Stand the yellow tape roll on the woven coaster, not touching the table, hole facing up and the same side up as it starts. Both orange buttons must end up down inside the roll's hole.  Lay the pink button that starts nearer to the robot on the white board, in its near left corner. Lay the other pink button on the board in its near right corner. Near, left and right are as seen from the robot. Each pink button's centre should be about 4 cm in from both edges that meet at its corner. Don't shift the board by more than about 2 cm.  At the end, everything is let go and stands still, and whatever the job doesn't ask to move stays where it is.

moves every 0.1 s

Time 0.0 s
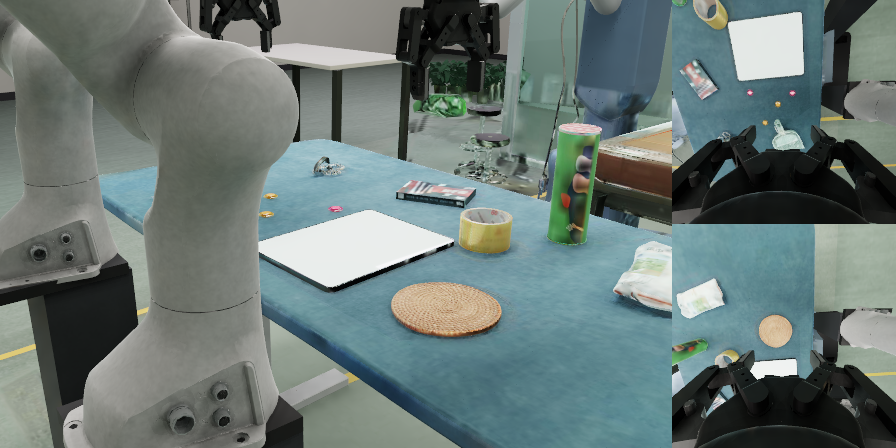C521 R535533453502600500419501442085e439451382 L462532555502600503418503443085e364451483

L500507498500500500465
L500515496500500500465
L500527493500500500468
L501533492499500500477
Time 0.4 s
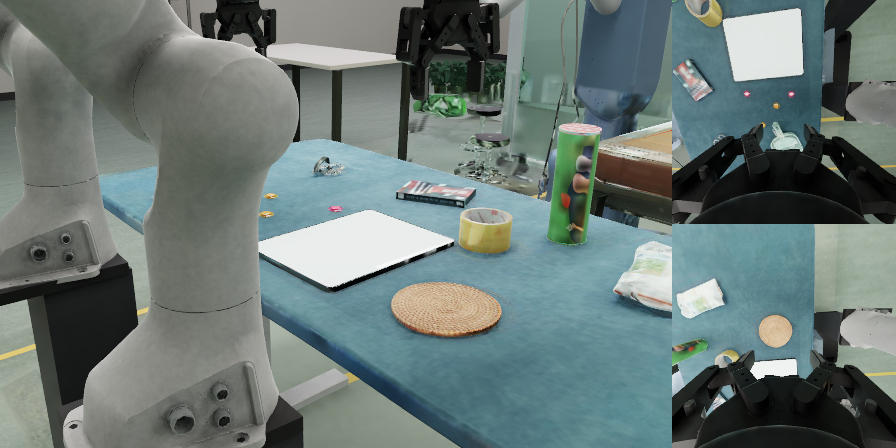C521 R535533453502600500419501442085e439451382 L462540553501600502418502443059e365451484

L501544489499500500487
L502550488
L501558486
L501560486
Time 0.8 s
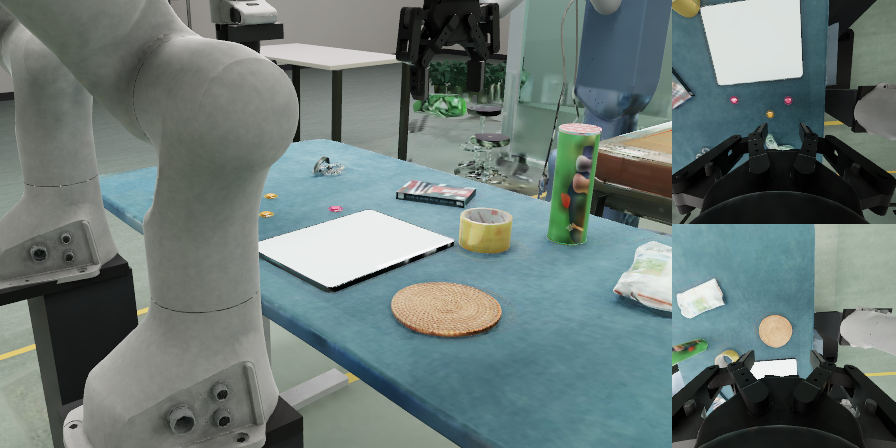C521 R535533453502600500419501442085e439451382 L461562547501600501418502443050e371448488

L502561487499500500500
L502560488
L503554492
L502549493
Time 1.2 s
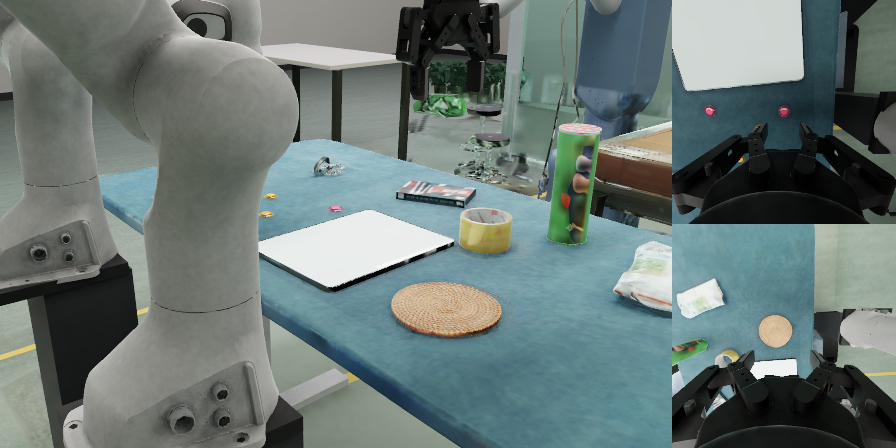C521 R535533453502600500419501442085e439451382 L461586543501600501418501443050e389443500

L502538496500499500500
L502531498
L502519500
L501513501
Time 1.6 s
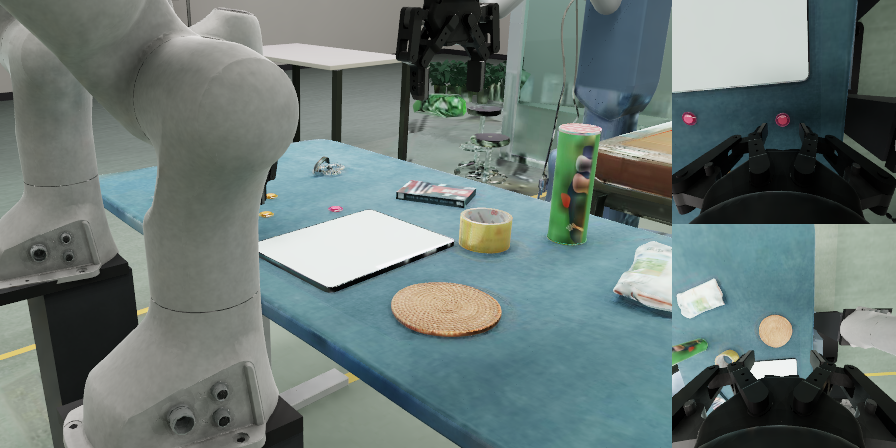C521 R535533453502600500419501442085e439451382 L461597542501600500418501442050e404443509

L501505501
hold
hold
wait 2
L500503500
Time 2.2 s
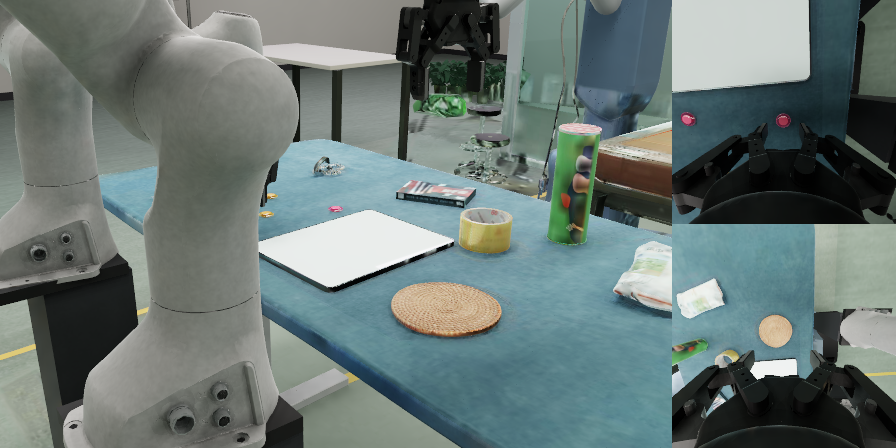C521 R535533453502600500419501442085e439451382 L462598542501600500418501442050e406443510

L500506500
L501507501
L501507501
L501507501
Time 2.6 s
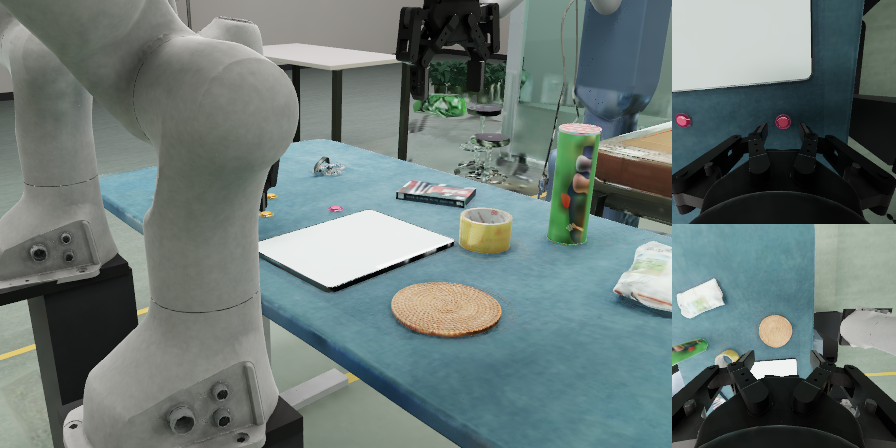C521 R535533453502600500419501442085e439451382 L462601542500600500418501442050e409444512

L501507501
L501507501
L501506501
L501506500
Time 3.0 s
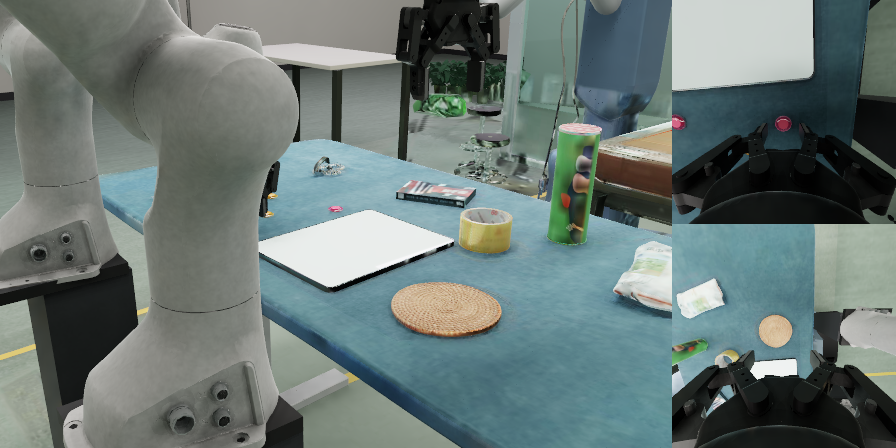C521 R535533453502600500419501442085e439451382 L462604542500600500418501442050e413445515

L501507501
L501507501
L500507501
L500506501
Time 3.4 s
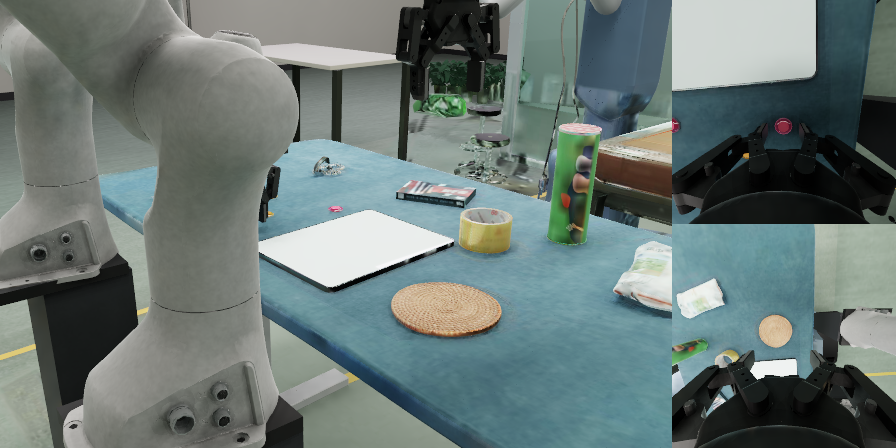C521 R535533453502600500419501442085e439451382 L462606542500600500418501442050e416446518

L501507501
L501506501
L501505500
L500504500
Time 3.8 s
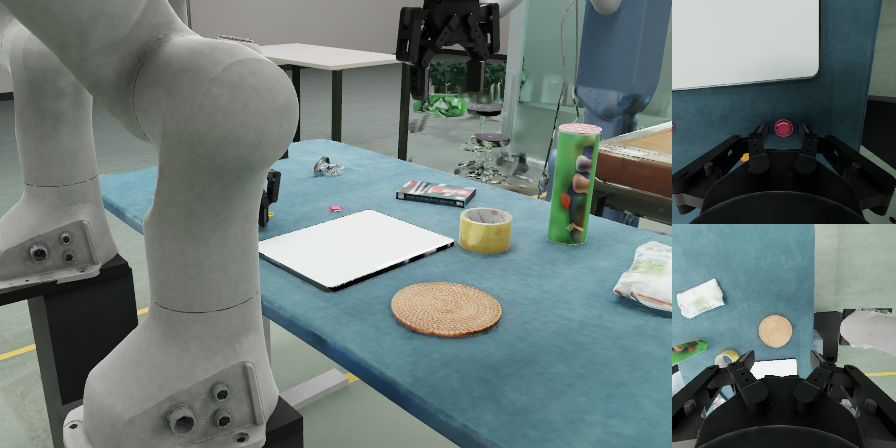C521 R535533453502600500419501442085e439451382 L462608542500600500418501442050e419448520

L500504500
L501505500
L501505501
L500500500
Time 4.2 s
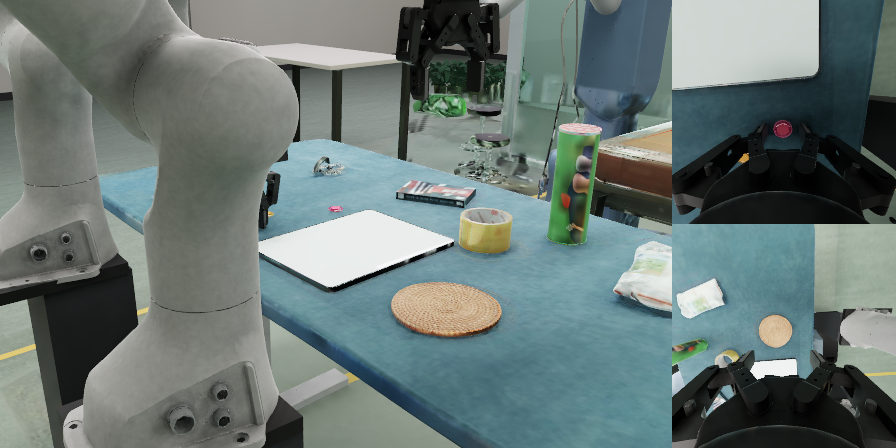C521 R535533453502600500419501442085e439451382 L462609542500600500418501442051e420448520

hold
L500499500
hold
hold
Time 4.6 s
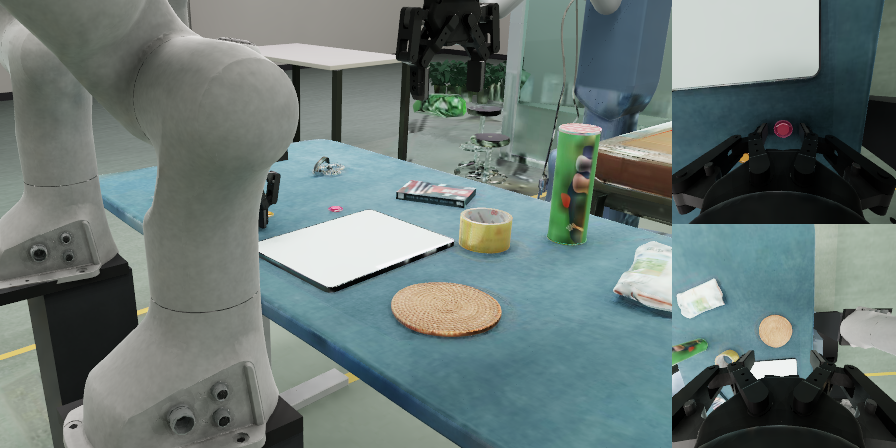C521 R535533453502600500419501442085e439451382 L462609542501600501418501442050e419448520

L499498500499500501460
L500496501499500501460
L501496502500500500460
L500499501500500500462
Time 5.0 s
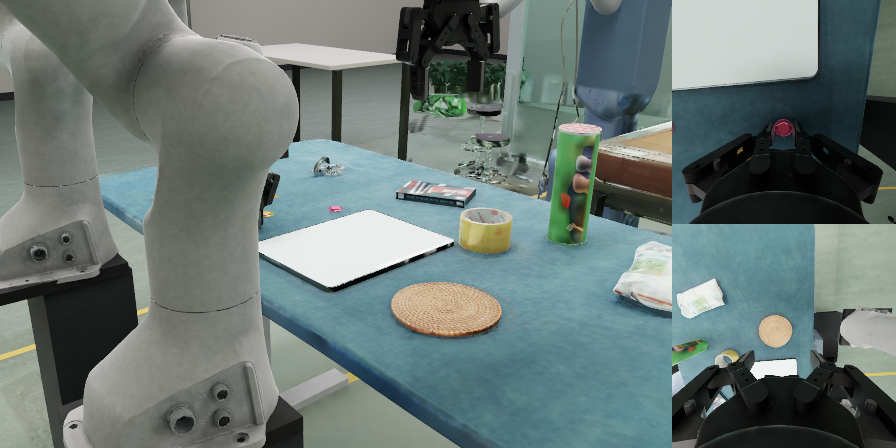C521 R535533453502600500419501442085e439451382 L462608542500600500418500442028e418447519

L499499500500500500471
L499499500500500500473
L500499500500501500473
L500499500500501500473
